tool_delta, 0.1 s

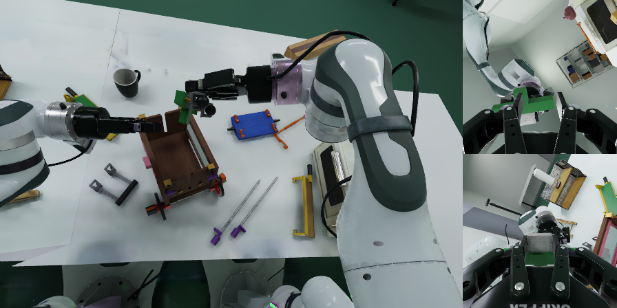R -6 394 336, -96 27 -2, 23 88 42, 40. L -89 482 287, 99 -16 -6, 17 80 57, 48. Camera 868, 17 89 43, 98 -19 0

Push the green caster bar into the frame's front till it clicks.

R492514506502509490461 L500499500500500500499
